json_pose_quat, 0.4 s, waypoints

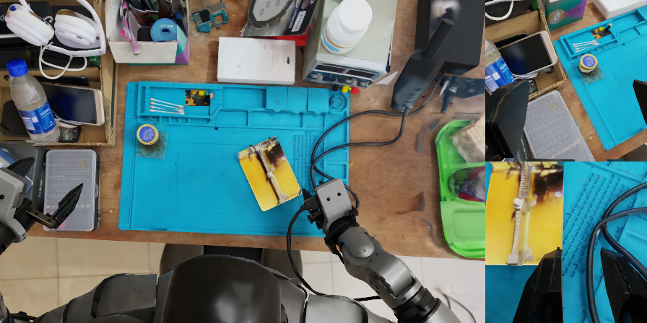R 189 -142 44, 60 37 -71, 51 -86 -2, 29. L 160 281 217, 73 -32 -60, -36 -93 5, 80. Camera 152 15 853, 9 -2 -100, 10 -99 3
{"right": {"position": [0.189, -0.142, 0.044], "rotation": [0.110, -0.891, -0.243, -0.367], "gripper": 0.029}, "left": {"position": [0.160, 0.281, 0.217], "rotation": [0.104, 0.881, -0.154, 0.434], "gripper": 0.080}}

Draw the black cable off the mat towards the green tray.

{"right": {"position": [0.192, -0.157, 0.045], "rotation": [0.103, -0.891, -0.246, -0.368], "gripper": 0.030}, "left": {"position": [0.160, 0.281, 0.218]}}
